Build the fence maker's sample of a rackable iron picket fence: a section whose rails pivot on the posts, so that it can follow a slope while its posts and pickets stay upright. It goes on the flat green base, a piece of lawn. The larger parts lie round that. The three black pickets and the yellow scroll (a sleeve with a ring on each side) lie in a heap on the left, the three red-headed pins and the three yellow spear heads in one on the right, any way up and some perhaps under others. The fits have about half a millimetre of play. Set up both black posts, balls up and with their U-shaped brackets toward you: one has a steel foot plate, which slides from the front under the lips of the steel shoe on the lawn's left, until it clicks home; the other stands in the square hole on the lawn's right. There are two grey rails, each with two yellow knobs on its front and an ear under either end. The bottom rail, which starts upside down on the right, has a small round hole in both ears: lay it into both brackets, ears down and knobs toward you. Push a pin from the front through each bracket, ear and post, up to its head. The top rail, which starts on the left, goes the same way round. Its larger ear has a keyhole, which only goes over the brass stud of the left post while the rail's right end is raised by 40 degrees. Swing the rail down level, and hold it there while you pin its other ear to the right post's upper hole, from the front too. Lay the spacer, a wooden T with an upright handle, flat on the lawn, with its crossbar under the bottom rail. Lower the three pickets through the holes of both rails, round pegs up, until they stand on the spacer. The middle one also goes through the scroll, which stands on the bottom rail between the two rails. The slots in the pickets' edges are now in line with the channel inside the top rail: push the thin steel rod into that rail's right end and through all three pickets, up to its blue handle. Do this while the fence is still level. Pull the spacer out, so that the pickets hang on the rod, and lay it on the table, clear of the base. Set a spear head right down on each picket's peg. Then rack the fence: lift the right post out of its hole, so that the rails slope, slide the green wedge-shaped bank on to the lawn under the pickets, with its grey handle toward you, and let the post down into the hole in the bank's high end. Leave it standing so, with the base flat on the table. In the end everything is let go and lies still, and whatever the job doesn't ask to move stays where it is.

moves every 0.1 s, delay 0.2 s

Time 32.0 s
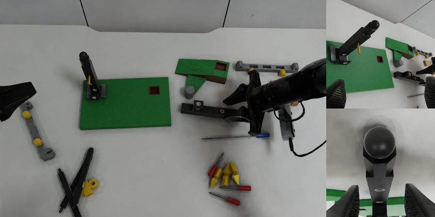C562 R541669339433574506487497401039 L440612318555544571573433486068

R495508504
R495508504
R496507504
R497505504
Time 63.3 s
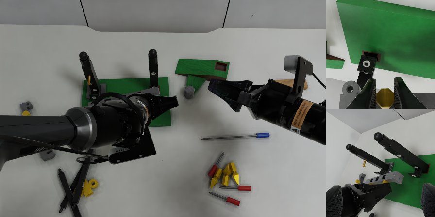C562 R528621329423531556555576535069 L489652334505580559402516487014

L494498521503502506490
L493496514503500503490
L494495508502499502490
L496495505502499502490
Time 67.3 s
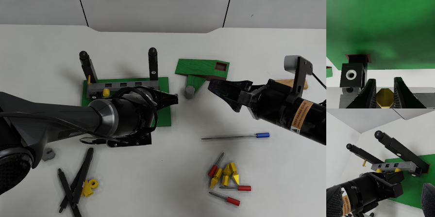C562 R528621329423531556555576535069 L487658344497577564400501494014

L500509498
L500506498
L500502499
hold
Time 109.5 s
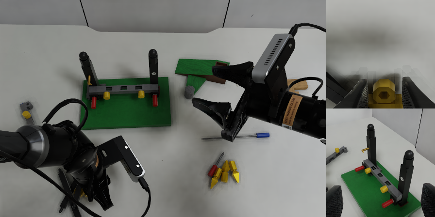C562 R519615324418530549551501586069 L465670294498600502555503416028

L499504502
L499502502
hold
hold
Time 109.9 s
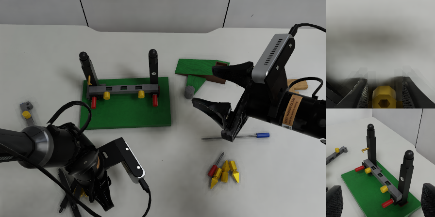C562 R519615324418530549551501586069 L465672294498600502554503416028

hold
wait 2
L500500500500500499481
L500500500500500499481
L500500500500501499491
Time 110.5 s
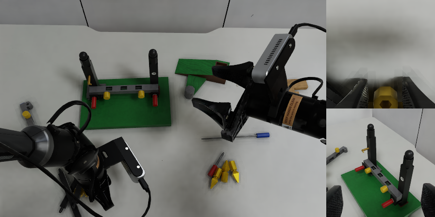C562 R519615324418530549551501586069 L464672294498600502555503416024

L500500500500501499491
L500500500500500500491
hold
hold
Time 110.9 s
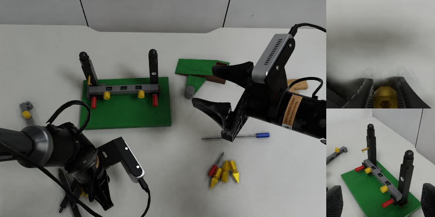C562 R519615324418530549551501586069 L464672294498600502554503416019

hold
L506500496
L511499493
L515498491
L518497489
L514488493
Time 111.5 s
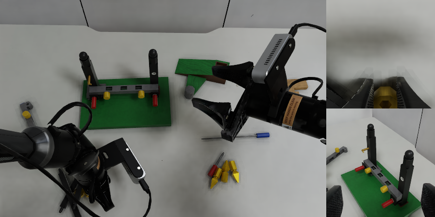C562 R519615324418530549551501586069 L465672293498600503554503416019

L510478497
L520474504499494500490
L533474509499489500490
L550484514499482499490
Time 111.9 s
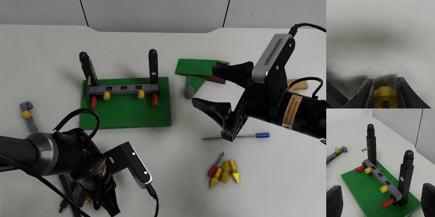C562 R519615324418530549551501586069 L469668291497600502555503417019

L559494516499476499490
L564502516498473499490
L565503516499471498490
L554506512499475498490
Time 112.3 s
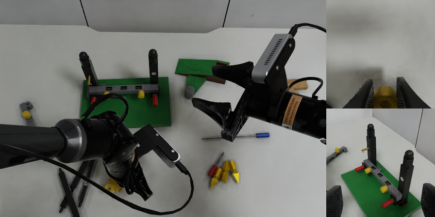C562 R519615324418530549551501586069 L484665297498600502569503428019

L542509509499480498490
L524512503499488499490
L513513500499494499490
L508507498
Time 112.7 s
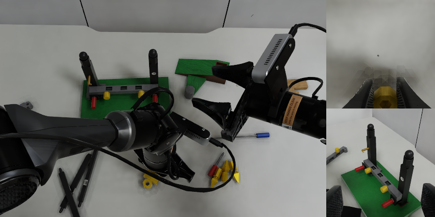C562 R519615324418530549551501586069 L500669302499600502585501448019

L508501499
L508499499
L508499499
L508499499
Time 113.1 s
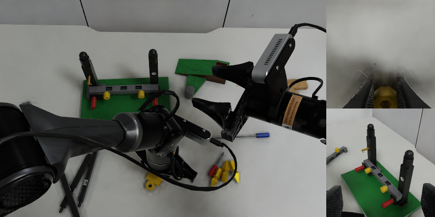C562 R519615324418530549551501586069 L501672302498600501587502451019

L507499499
L506499499
L503499500
hold
hold
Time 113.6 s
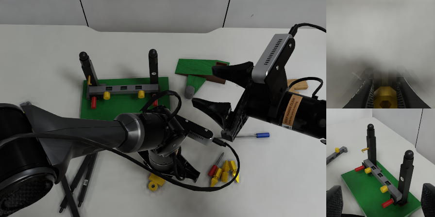C562 R519615324418530549551501586069 L502672302500600501587501451019

hold
R504503502490505505500 L500500500500500500514
R508505504480509511500
R511508505472513516500 L500500500500500500511
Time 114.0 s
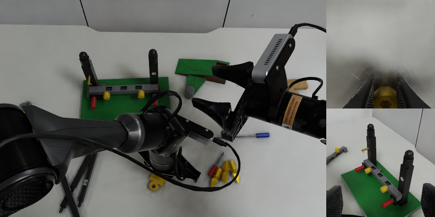C562 R519615324418530549552501586069 L503672302500600501587501451020

R514510506470514518500
R514510507470515519500 L499484500
R514509507471515519500 L498469499
R513507506471514520500 L496463499497493499505
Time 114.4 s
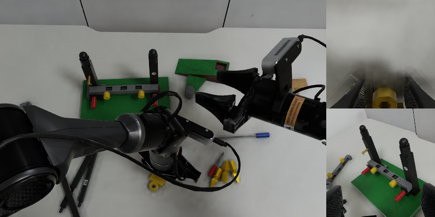C562 R522617326420531551559534573069 L503672302500600501587500451032

R513507505471514520500 L494464498495485498505
R511506504477511516500 L491475498491475496508
R508505503483509513500 L488484499489469495506
R505502502491505507500 L486489499487463494510
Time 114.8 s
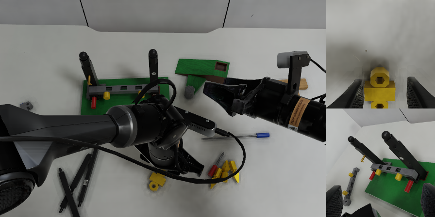C562 R526620328422532554559566547069 L503662301503600498591497459038

R503501500496502504500 L484492496485460495508
L483493495483459495510
L484492495483459495507
L485492496482459495510
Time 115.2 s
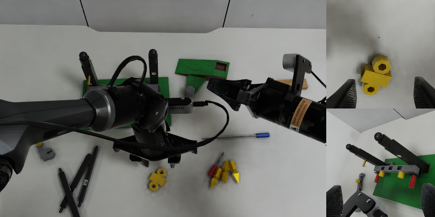C562 R528621329423531555556575535069 L500659302513598488599487500051

L486492496482458496507
L487492496482458496510
L487492496481459496507
L489497495481460496509
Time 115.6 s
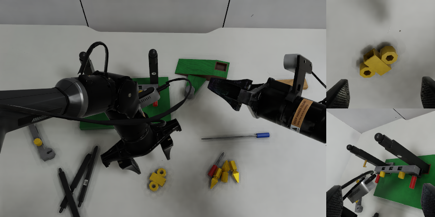C562 R528621329423531555555576535069 L495656302528593478584488554065

L492501495481460497507
L498508493487473498500
L504513493493486499500
L503511494497496499500
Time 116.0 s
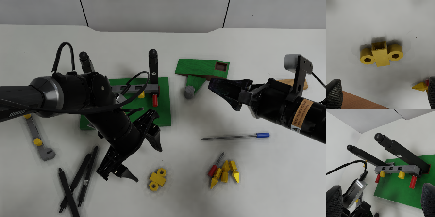C562 R528621329422531555555576535069 L493656302540588475556498583074

L500508494
L498504494
L497503494
L497503494
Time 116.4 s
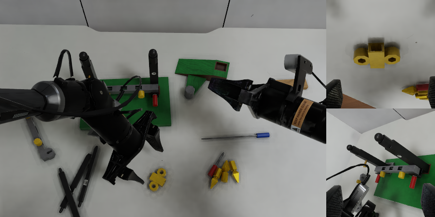C562 R528621329423531555555576535069 L494659302544587477548499588074

L497503494
L497502495
L498501497
L499501498
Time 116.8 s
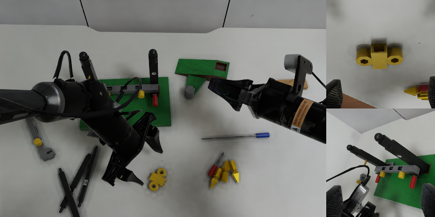C562 R528621329423531555555576535069 L494659301543587476549500587074

hold
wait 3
L504509497500499500500
L508517494
L508518495
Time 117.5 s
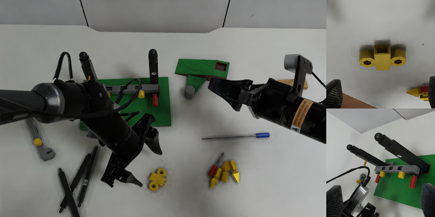C562 R528621329422531555555576535069 L494660300543587475549501587074

L508517497
L507514499
L507513499
L505510499501499501500
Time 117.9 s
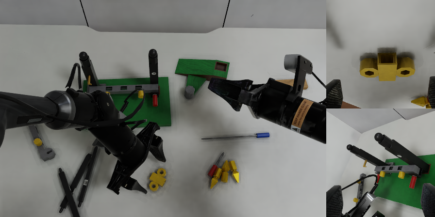C562 R528621329422531555555576535069 L496665298543587475549501587074

L505508499
L504508500
L504508500
L505508501
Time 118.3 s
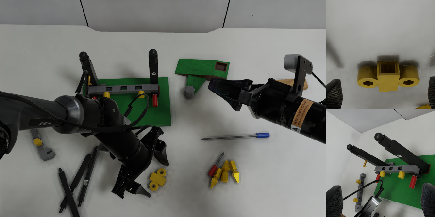C562 R528621329422531555555576535069 L498669297542587475549502587074

L504506501
L503503502
L502501503
L502500503
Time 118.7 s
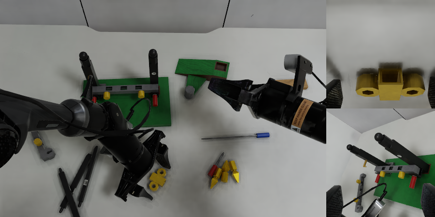C562 R528621329422531555555576535069 L499671296542587475548502588074

L501501503
L501501503
L501500503
L501500502
L501500502
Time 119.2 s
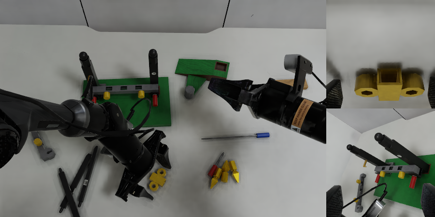C562 R528621329422531555555576535069 L499671296542587475548502588074

L501500502
hold
hold
L500500501500500500469
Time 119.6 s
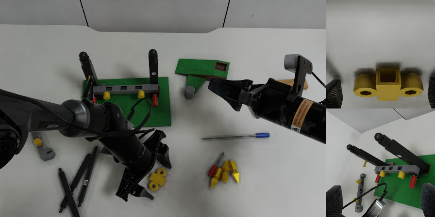C562 R528621329422531555555576535069 L499671296542587475548501588074

L500500501500500500469
L500499500499500500483
L500499499499500500490
L500499499499500500490
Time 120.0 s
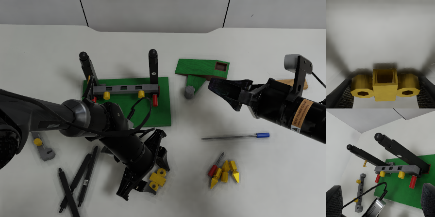C562 R528621329422531555555576535069 L499671297543587476548501588054

L499499499499500500490
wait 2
L499490499
L499481499
L498473506506501499490
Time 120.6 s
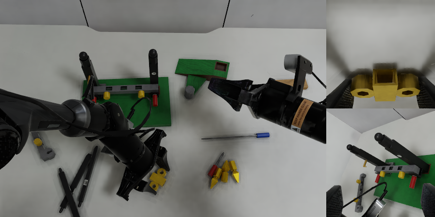C562 R528621329422531555555576535069 L499671297542587476547501588054

L497469513513502497490
L494474521521504496490
L489483526526505497490
L486489531531508499490
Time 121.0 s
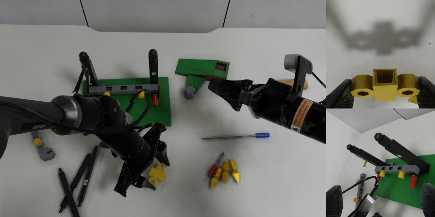C562 R528621329422531555555576535069 L499664298544588481549495587054

L485490535535509501490
L485488537536510503490
L485487538536510505490
L486487536535510508490
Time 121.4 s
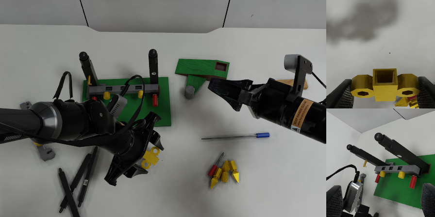C562 R528621329422531555555576535069 L495660307544590506557468576054

L485487536535510511490
L485486536534510514490
L485485536534511517490
L484484536532511520490
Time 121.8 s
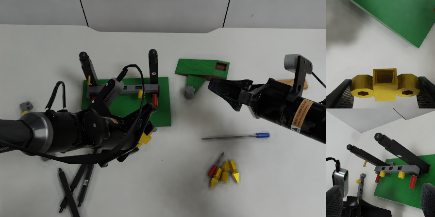C562 R528621329422531555555576535069 L491657318538586534567449554054

L482485535531508522490
L481488534529507525490
L482488534528506526490
L482487534526505528490
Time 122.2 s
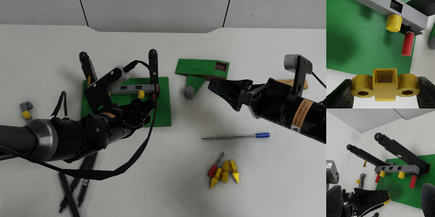C562 R528621329422531555555576535069 L487653329527577558583451526054

L484485536525504528490
L484483536524502530490
L484483535523500531490
L487494526518499525490
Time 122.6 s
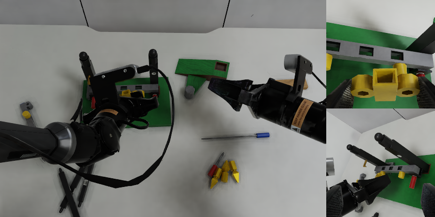C562 R528621329422531555555576535069 L482652340511564576596474509054

L490505518513499517490
L494506509507499509490
L498499505505500504490
L501493504504500501490
